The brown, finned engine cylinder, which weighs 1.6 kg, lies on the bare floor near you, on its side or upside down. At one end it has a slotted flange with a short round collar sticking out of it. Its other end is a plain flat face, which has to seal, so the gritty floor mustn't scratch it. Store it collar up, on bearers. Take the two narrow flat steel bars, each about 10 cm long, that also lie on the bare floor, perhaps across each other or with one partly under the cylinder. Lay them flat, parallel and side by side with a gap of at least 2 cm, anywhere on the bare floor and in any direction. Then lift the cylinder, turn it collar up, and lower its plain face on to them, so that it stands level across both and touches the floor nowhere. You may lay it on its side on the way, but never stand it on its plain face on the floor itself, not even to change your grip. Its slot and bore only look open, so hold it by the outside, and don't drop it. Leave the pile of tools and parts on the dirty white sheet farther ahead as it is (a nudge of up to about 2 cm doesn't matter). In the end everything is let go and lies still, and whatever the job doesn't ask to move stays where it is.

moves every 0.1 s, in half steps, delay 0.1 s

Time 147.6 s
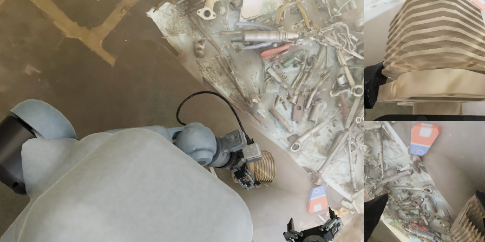C581 R582809238518582554413539471101e593677148 L550828266557581486524468408093e417747268

L498468504483480511490
L500468500482478512490e510494556
L499470498482478512490e510496541
L498472501482478512490
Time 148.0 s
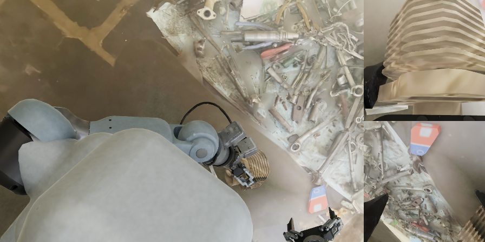C581 R582809238518582554413539471101e593677148 L544827265547587483544461420093e417745281

L497474503480478511490
L498474501479476512490e508502501
L496478498479476515490e511502504
L498478501480476514490
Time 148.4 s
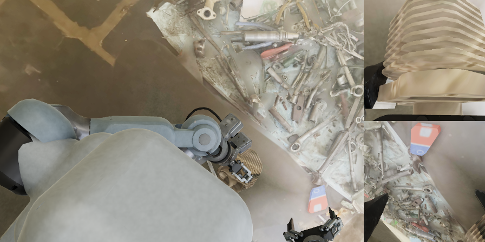C581 R582809238518582554413539471101e593677148 L537827265536590478563458435093e418745281

L499480506479474512490
L496484501479474512490e506500511
L490490498479476515490e505496527
L487492503480478517490
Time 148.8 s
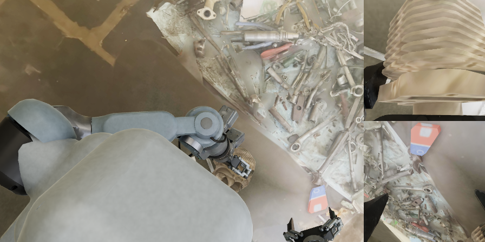C581 R582809238518582554413539471101e593677148 L532827264529591470579460454093e419746281

L491492505482476515490
L493492504480474514490e506496526
L491494495476476515490e503492539
L486498501480478517490
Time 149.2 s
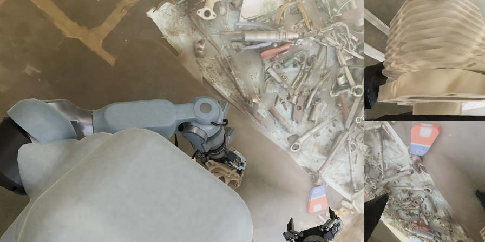C581 R582809238518582554413539471101e593677148 L527828264521589460591467475093e419745284

L488500507480476517490
L490496503479476515490e502496519
L489498499480476517490e502494524
L486500501480478517490
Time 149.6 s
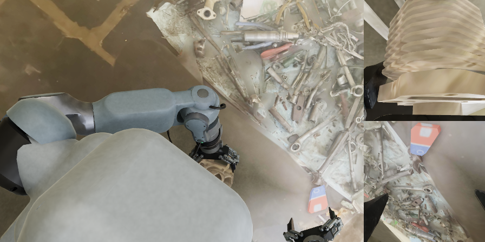C581 R582809238518582554413539471101e593677148 L521830264516585450598479495093e419745287

L488498502482478515490
L493496504485480513490
L497494500486484509490e498494523
L507492496490490503490e500490531
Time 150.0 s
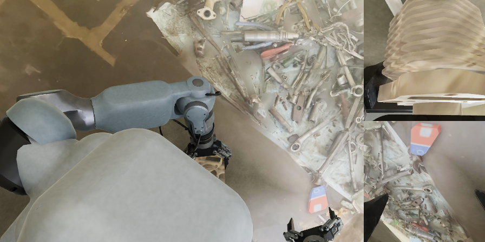C581 R582809238518582554413539471101e593677148 L515831264513581443599492511093e419744288

L504494502493494504490
L504492502491490505490
L500492500489488506490
L500494500489488506490
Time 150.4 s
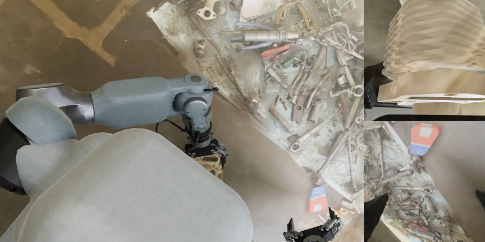C581 R582809238518582554413539471101e593677148 L513832263512578439598499518093e419743291

L502494499491492502490e499496514
L509490498494496499490e499496514
L513488500
L516488500
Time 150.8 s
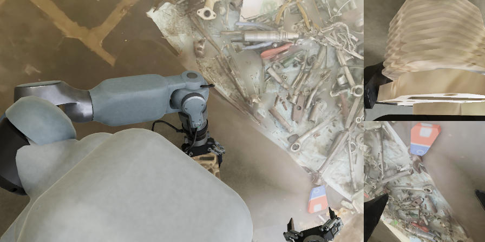C581 R582809238518582554413539471101e593677148 L511833263512576436597503522093e418743292

L516488497
L516486497
L516486497
L517486499
L517486499
L516486497
L516486497
L516486497
L516486497
L516486497
L514490499
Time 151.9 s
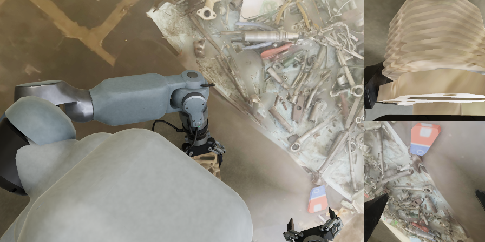C581 R582809238518582554413539471101e593677148 L512832263512576436597503522093e418743293

L510492500
L506496501
L504496502
L503496500
L503496500
L503498500
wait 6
L501506502
L501514502
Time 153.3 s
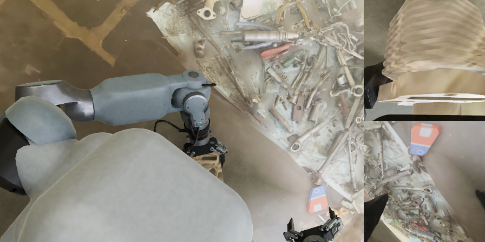C581 R582809238518582554413539471101e593677148 L513832263513575436598502522093e419743293

L501524502502498499490
L503532503
L496530498
L495524497
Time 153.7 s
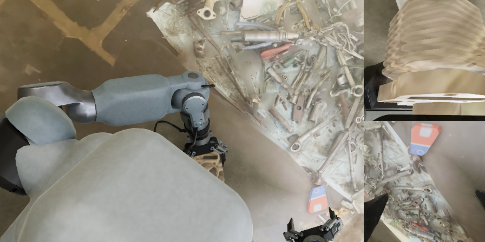C581 R582809238518582554413539471101e593677148 L514836264515576436597501523093e420743292

L499514498
L499510498
L499508498500500500514
L497508500500500500507
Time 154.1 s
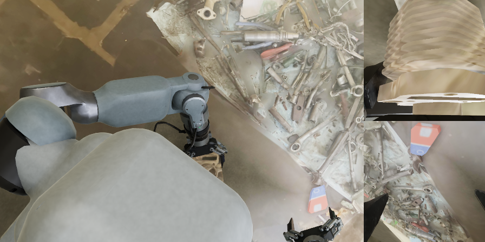C581 R582809238518582554413539471101e593677148 L514838263515575436597501523093e421744292

L497506500500500500507
L489508506
L484490518
L480470532
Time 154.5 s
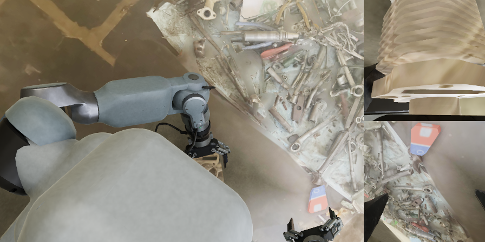C581 R582809238518582554413539471101e593677148 L515836263516574435597499523100e421743292

L477458545504500505500
L477450548504500505500
L477448550
L477448550
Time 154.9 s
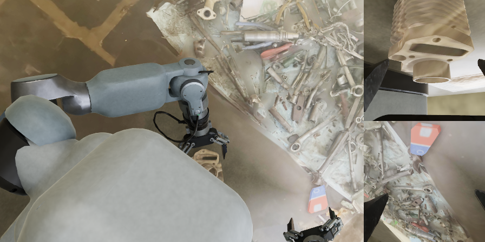C581 R582809238518582554413539471101e593677148 L514824269516574434597500523100e417741296

L480476532
L484502516
L483514504
L481516505502500506500
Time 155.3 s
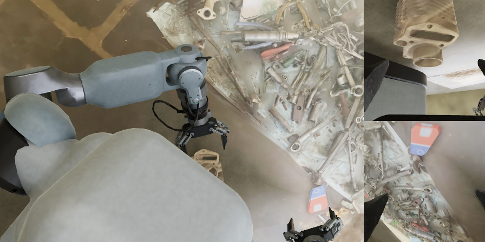C581 R582809238518582554413539471101e593677148 L513818274517574435597499523100e415739299

L481516505502500506500
L483516504
L486514501
L490508500
L492508499
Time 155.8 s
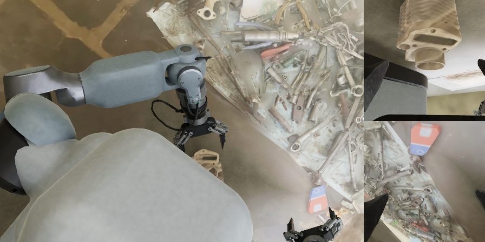C581 R582809238518582554413539471101e593677148 L512819275516575435597500523100e414739299

L492508499
L492508499
L492508499
L492506499
L494504499
L496502501
hold
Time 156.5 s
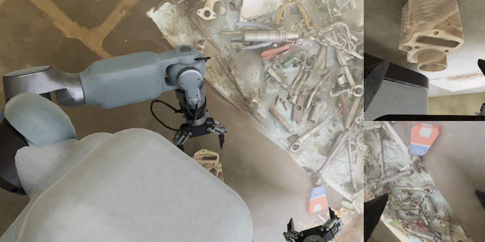C581 R582809238518582554413539471101e593677148 L511819275515575436597501523100e414739299

hold
hold
hold
hold
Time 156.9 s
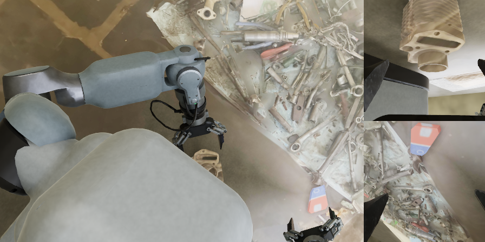C581 R582809238518582554413539471101e593677148 L511819275515575436597501523100e414739299

hold
hold
hold
hold
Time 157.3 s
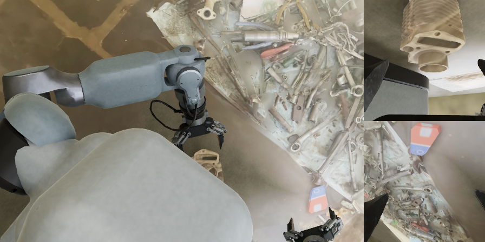C581 R582809238518582554413539471101e593677148 L511819275515575436597501523100e414739299

hold
hold
hold
hold
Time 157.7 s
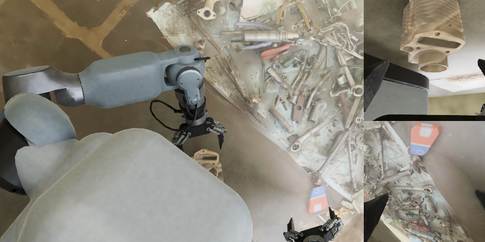C581 R582809238518582554413539471101e593677148 L511819275515575436597501523100e414739299

done
